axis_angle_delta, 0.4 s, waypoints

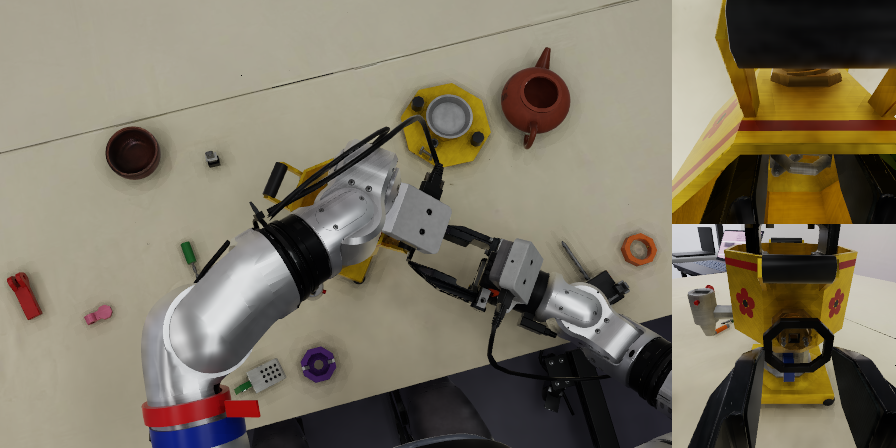R 249 -89 97, 58 81 0, 81 -58 1, 38. L 294 -22 100, 0 0 -100, -83 55 0, 33. Camera 139 34 833, 21 -5 -98, -22 -97 0

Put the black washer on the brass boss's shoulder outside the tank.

right position: 0.5 0.9 -0.2; rotation: -0.88 0.19 -0.43 0.2; gripper: 0.0
left gripper: 0.0
